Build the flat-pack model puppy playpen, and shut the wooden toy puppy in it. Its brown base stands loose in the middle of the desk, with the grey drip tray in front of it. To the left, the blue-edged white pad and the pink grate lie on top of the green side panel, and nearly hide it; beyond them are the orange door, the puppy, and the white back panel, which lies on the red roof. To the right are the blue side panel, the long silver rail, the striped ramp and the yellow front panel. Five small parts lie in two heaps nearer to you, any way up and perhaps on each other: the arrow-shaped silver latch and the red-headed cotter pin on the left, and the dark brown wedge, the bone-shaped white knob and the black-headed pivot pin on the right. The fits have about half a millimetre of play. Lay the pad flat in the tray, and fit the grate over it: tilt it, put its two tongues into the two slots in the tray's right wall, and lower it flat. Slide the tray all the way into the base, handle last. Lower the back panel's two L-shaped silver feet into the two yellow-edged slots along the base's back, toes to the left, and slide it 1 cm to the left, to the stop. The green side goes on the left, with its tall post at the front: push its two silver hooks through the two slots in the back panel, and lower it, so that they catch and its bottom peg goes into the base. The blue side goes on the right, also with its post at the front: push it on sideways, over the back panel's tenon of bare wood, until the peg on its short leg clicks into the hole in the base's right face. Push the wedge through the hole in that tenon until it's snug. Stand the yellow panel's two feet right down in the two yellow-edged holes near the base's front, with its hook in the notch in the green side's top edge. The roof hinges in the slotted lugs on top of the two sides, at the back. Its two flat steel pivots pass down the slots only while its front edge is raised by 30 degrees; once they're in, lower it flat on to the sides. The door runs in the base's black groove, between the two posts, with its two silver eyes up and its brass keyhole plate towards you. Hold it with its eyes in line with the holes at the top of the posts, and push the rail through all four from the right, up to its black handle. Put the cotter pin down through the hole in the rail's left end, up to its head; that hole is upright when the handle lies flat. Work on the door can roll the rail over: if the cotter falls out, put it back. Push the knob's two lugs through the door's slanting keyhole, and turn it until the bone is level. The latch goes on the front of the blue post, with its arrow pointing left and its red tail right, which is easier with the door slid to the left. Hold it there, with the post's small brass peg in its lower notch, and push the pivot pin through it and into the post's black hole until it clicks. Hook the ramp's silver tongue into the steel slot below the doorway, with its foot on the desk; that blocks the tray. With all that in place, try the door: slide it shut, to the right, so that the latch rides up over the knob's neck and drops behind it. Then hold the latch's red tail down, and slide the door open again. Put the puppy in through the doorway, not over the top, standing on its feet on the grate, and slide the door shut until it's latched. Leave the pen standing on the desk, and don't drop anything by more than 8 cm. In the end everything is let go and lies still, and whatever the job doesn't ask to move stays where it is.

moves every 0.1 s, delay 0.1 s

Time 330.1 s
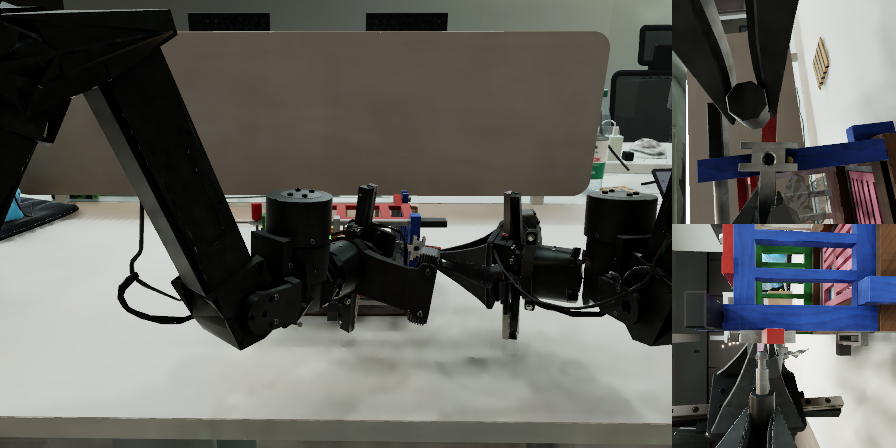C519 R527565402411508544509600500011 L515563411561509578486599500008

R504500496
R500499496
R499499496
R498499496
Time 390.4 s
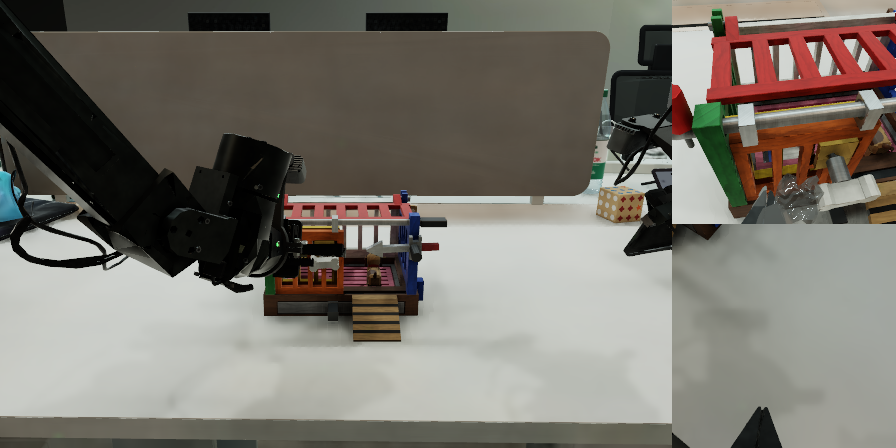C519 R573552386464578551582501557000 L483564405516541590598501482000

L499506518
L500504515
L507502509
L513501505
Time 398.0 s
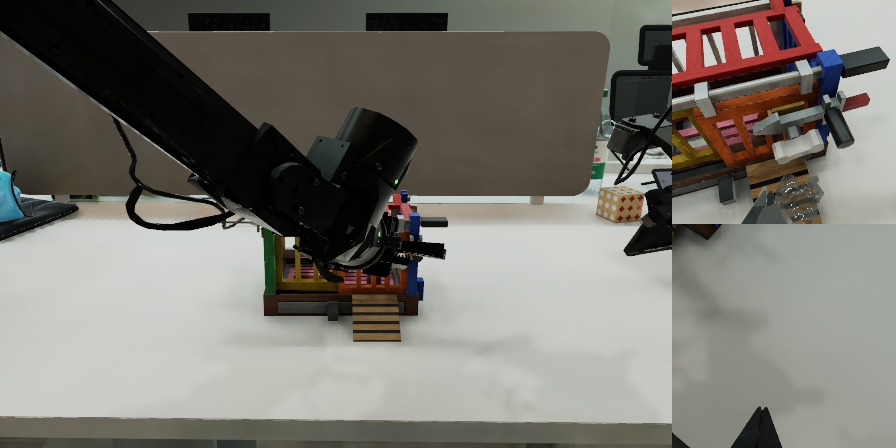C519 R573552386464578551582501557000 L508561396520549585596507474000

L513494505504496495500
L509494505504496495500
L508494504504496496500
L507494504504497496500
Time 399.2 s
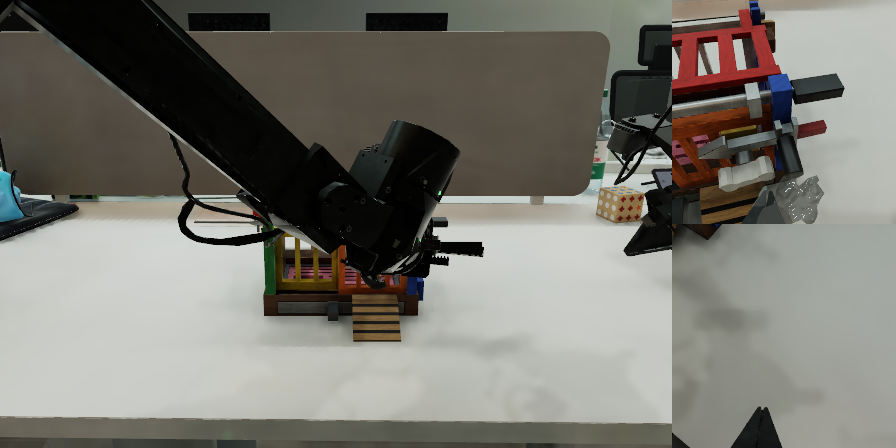C519 R573552386464578551582501557000 L517561398521544587597501476000

L499495502502497499500
L499497502
L499498501
hold
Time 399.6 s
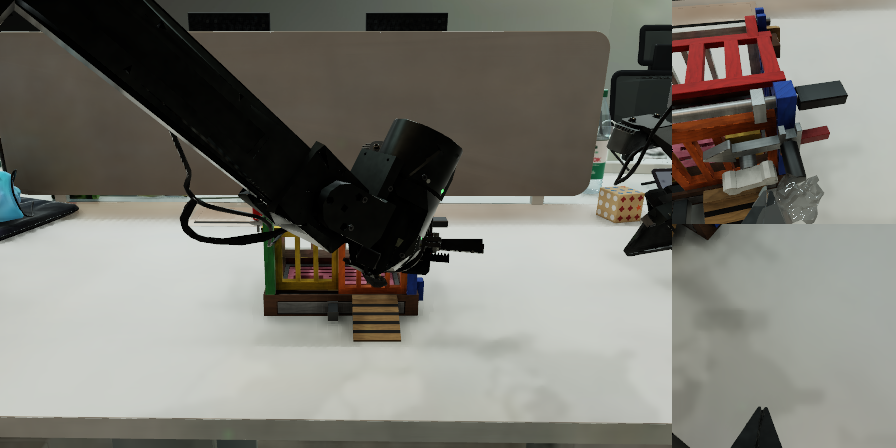C519 R573552386464578551582501557000 L516560399519543588598501478000

hold
hold
L500502507
L500504513
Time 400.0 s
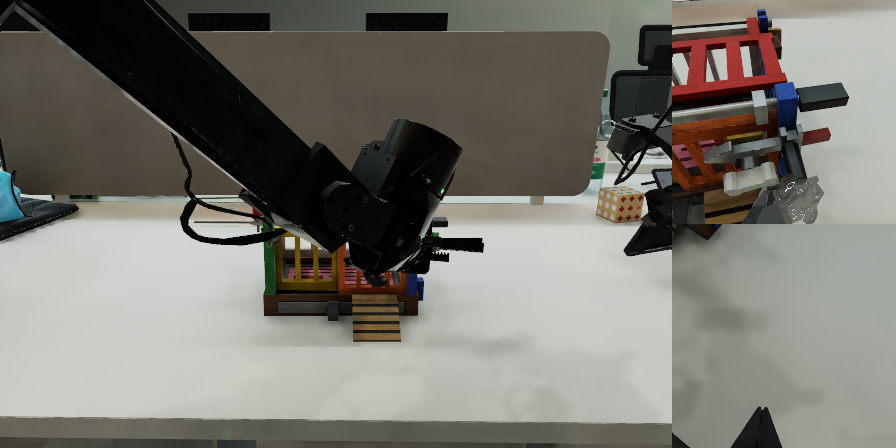C519 R573552386464578551582501557000 L517560399519542589598501479000

L500504513
L500504511
L502503509
L503504506
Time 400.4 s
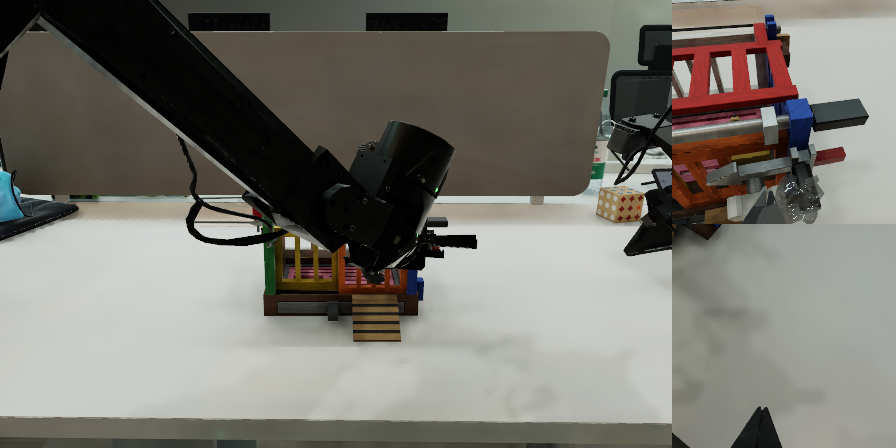C519 R573552386464578551582501557000 L516561404518542589598500480000

L502505504
L502505504
L503506502
L503505500
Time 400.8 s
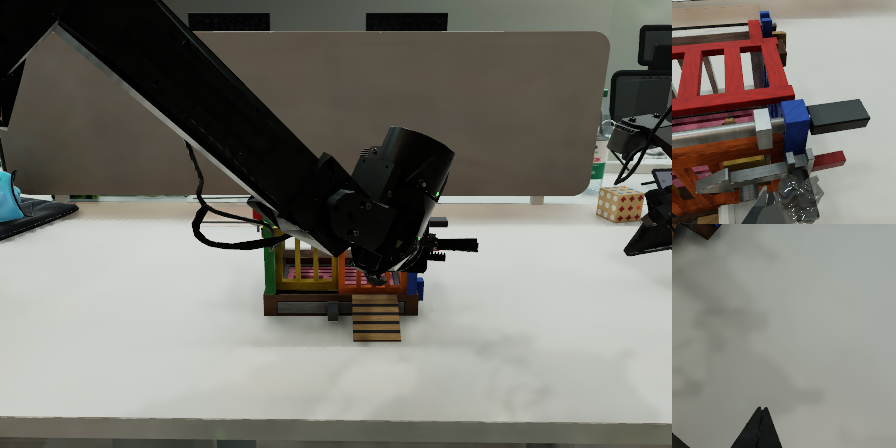C519 R573552386464578551582501557000 L517563405518542589598500480000

L503504499
L503504500
L503503500
L502502500
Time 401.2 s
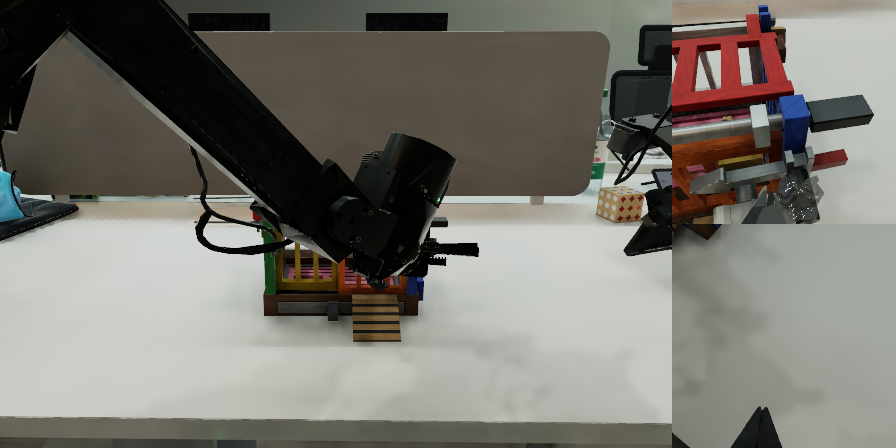C519 R573552386464578551582501557000 L517564406518542589598501480000

hold
hold
hold
hold
hold
L501502499
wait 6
L499497500
L499493500
L498489489
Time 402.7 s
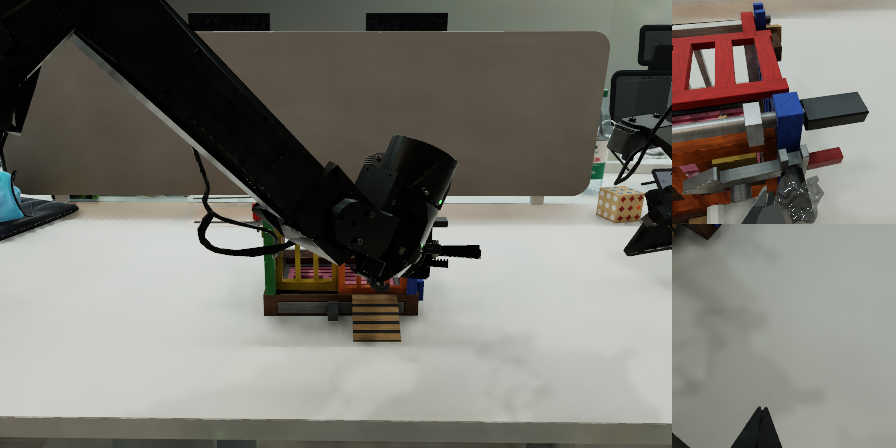C519 R573552386464578551582501557000 L518565405519542589598501479000

L498485479
L484486478499500502500
L468491484497500505500
L464494491497500506500
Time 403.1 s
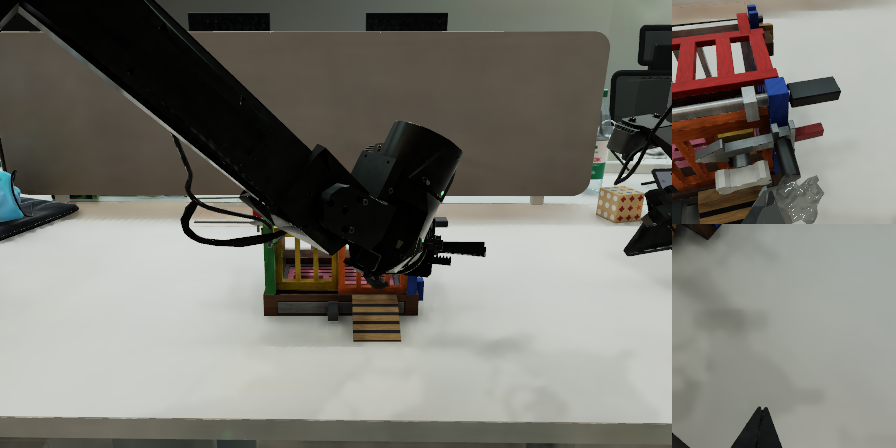C519 R573552386464578551582501557000 L515561398520544588597503476000

L465496494495502508500
L463498494493503510500
L461498494492503510500
L460499493492504510500
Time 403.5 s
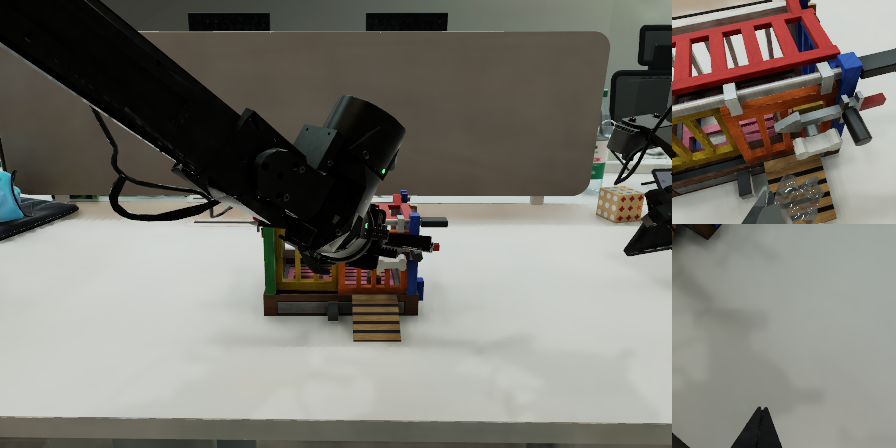C519 R573552386464578551582501557000 L504559396518550585596509475000

L460500493490505510500
L461500493490506510500
L461500492490506509500
L461501491489507508500
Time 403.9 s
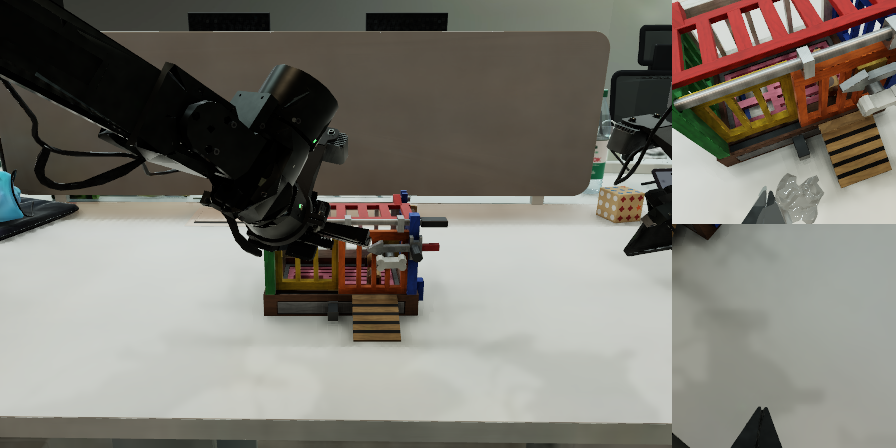C519 R573552386464578551582501557000 L489557393516561578594516468000

L461501492489507506500
L461501491489507504500
L462501490490508503500
L463500491491508502500
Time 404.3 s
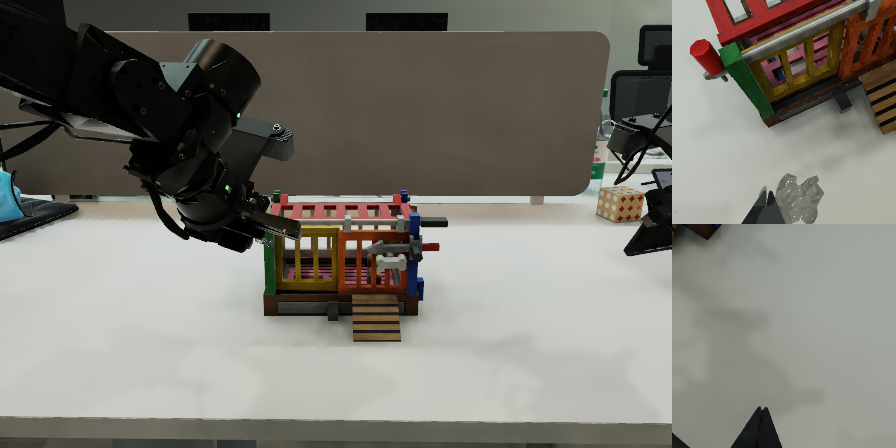C519 R573552386464578551582501557000 L474556391518571568590517459000

L463501491492508500500
L463500490492507499500
L465500490493507498500
L465499490495507497500
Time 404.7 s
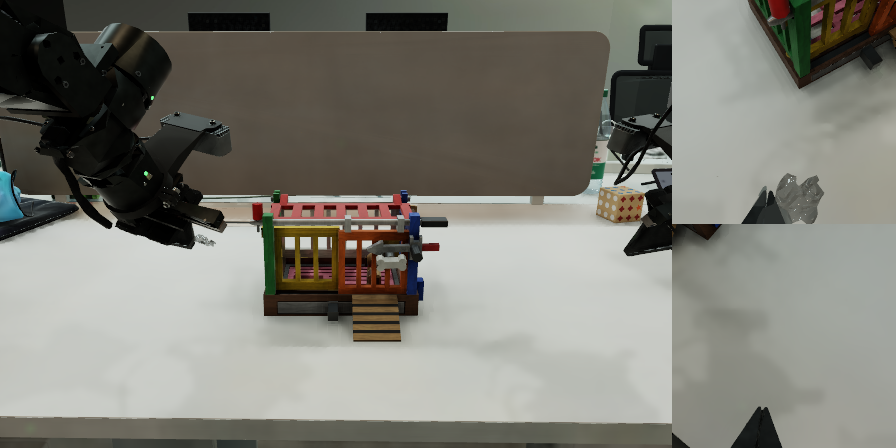C519 R573552386464578551582501557000 L459555388522577560587512452000

L465499491496507496500
L468499491497506496500
L481500492498505497500
L485500493499504497500
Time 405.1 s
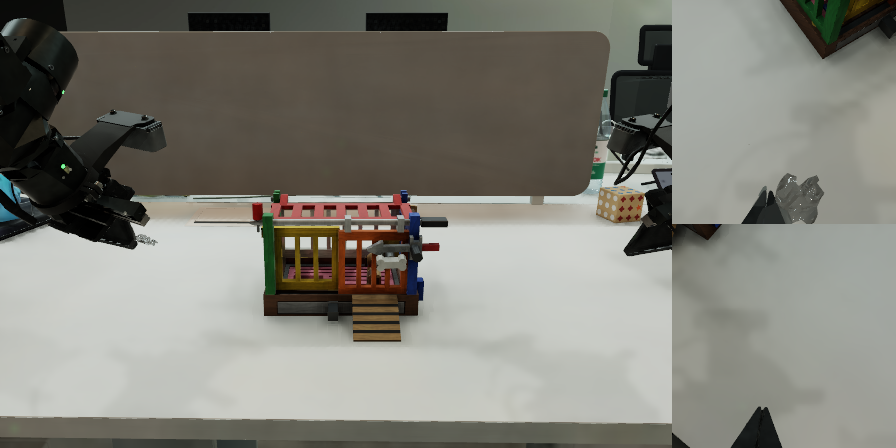C519 R573552386464578551582501557000 L445554386529579555584506447000

L485500494499504497500
L484499495499503497500
L489499495499503498500
L492498496499502498500
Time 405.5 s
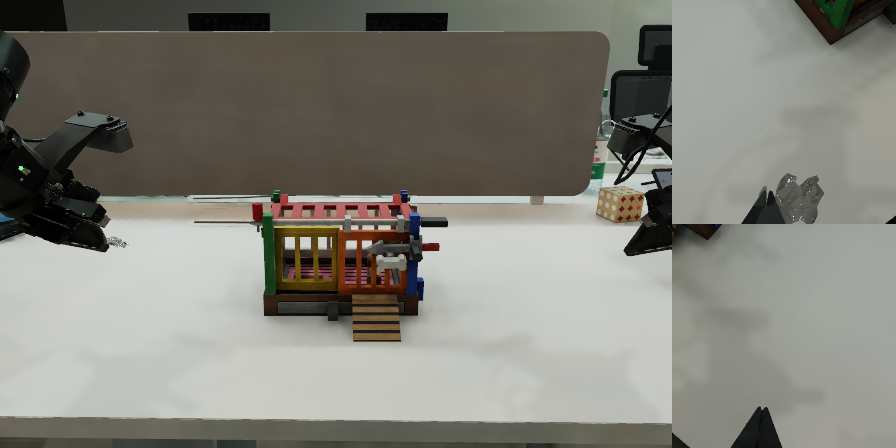C519 R573552386464578551582501557000 L437555384533578553583504444000

L493497497
L494498497
L495498497500502498500
L494498497500502497500
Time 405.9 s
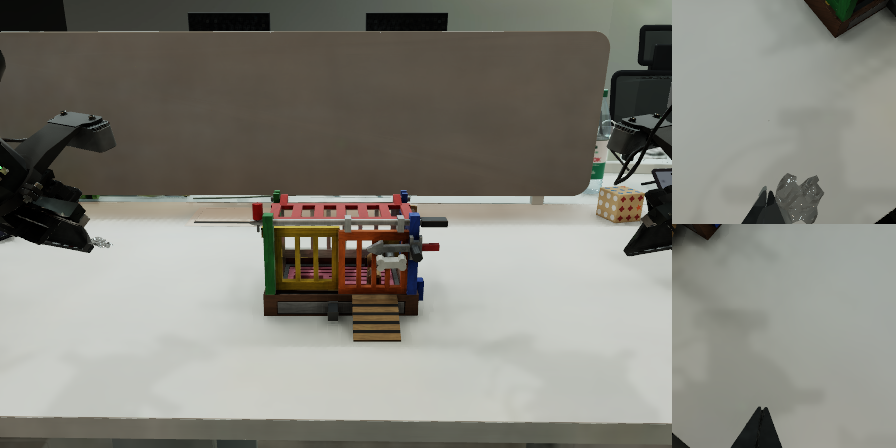C519 R573552386464578551582501557000 L434554383534578553582503443000

L495498498500502497500
L498498498
L501498498
L502498499
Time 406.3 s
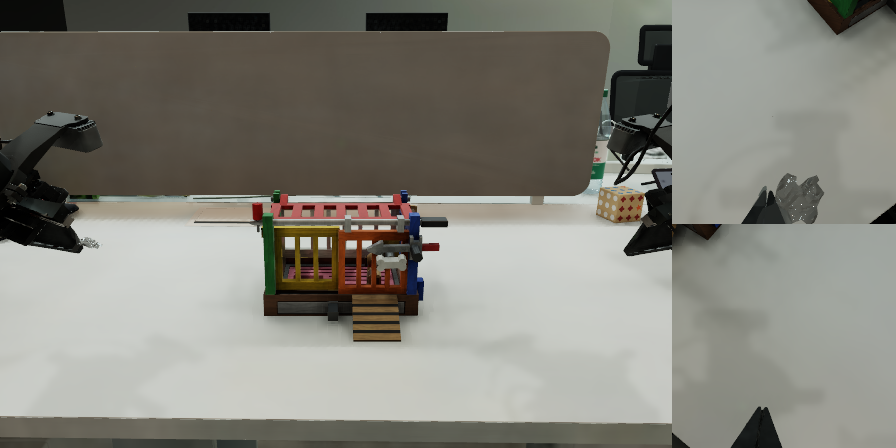C519 R573552386464578551582501557000 L432554382535577552582502442000

L502498499
L502498499
L502499499
hold
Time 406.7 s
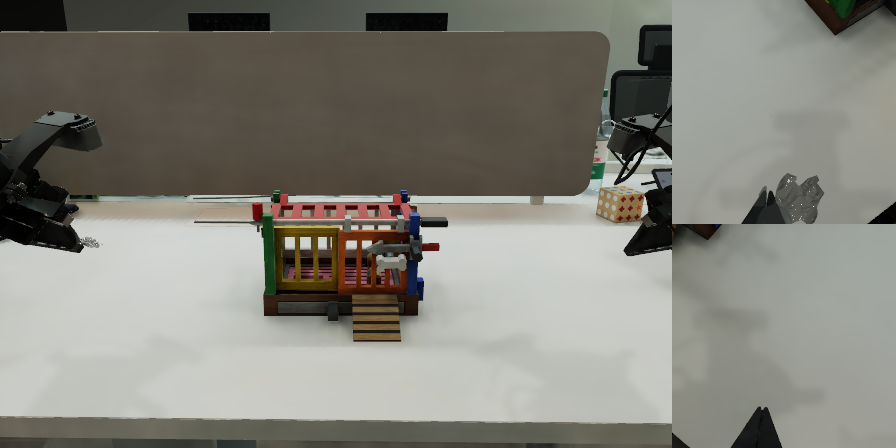C519 R573552386464578551582501557000 L432554382536577552581502442000

hold
hold
hold
R500500500500500500540 L500500500500500500540
R500500500500500500540 L500500500500500500540
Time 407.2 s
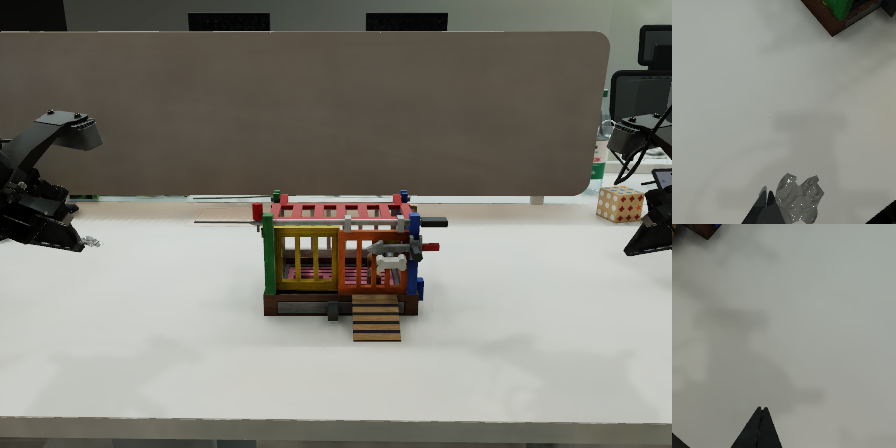C519 R573552386464578551582501557005 L432554382537577552581501442005

R500500500500500500540 L500500500500500500540
R500500500500500500540 L500500500500500500540
R500500500500500500540 L500500500500500500540
R500500500500500500531 L500500500500500500532
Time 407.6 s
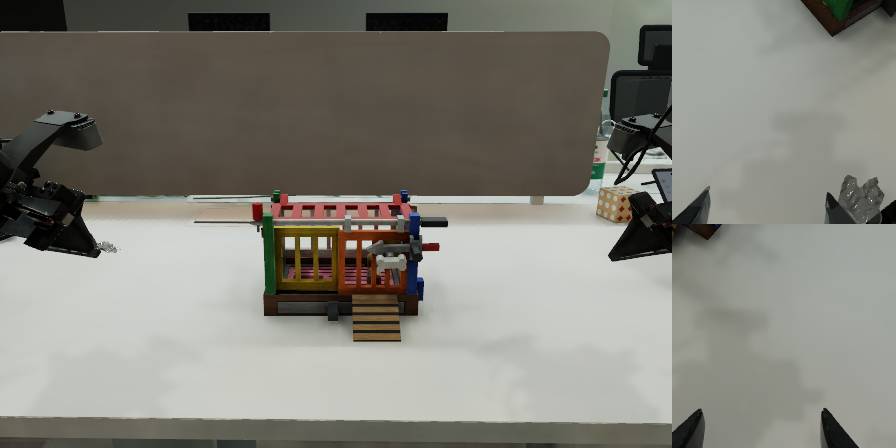C519 R573552386464578551582501557067 L432554382537577552581501442065

R500500500500500500514 L500500500500500500516
L500500500500500500506
hold
hold
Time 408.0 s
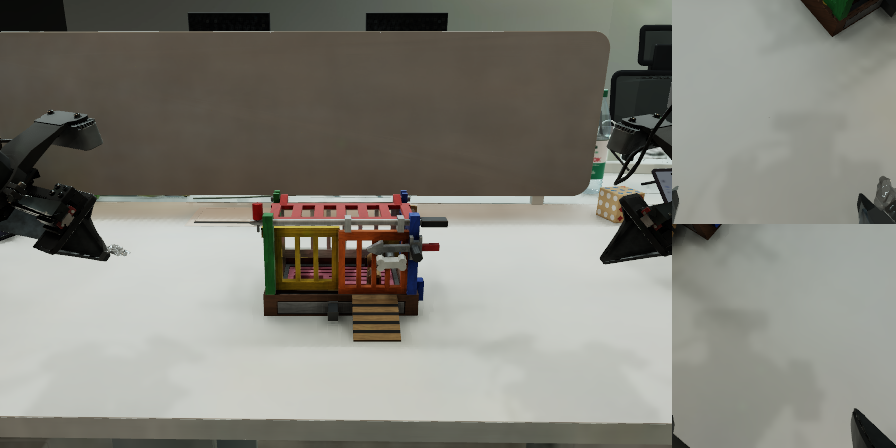C519 R573552386464578551582501557089 L432554382537577552581501442089

hold
hold
hold
hold
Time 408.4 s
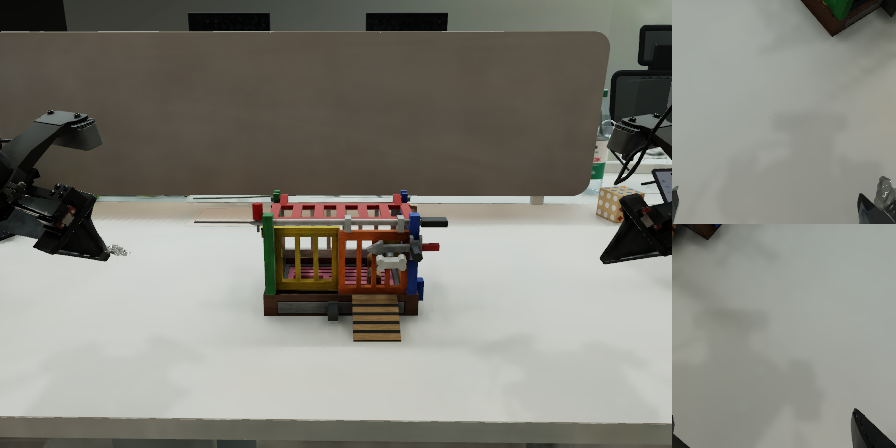C519 R573552386464578551582501557089 L432554382537577552581501442089

hold
hold
hold
hold
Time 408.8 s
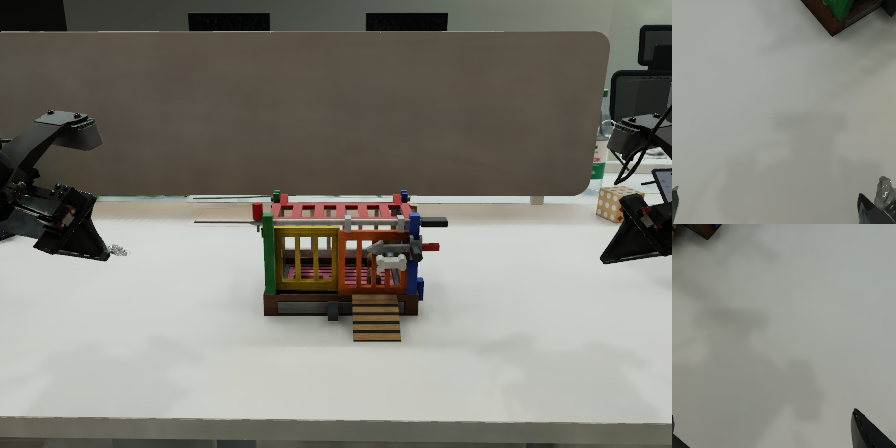C519 R573552386464578551582501557089 L432554382537577552581501442089

hold
hold
hold
hold
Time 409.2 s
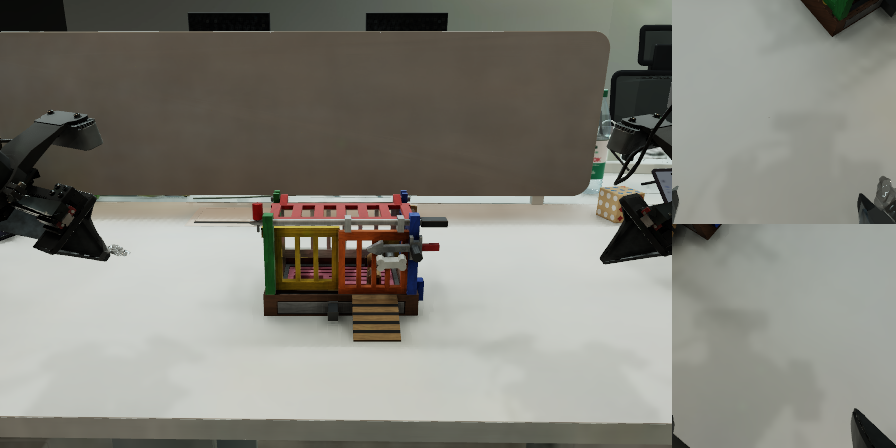C519 R573552386464578551582501557089 L432554382537577552581501442089

done
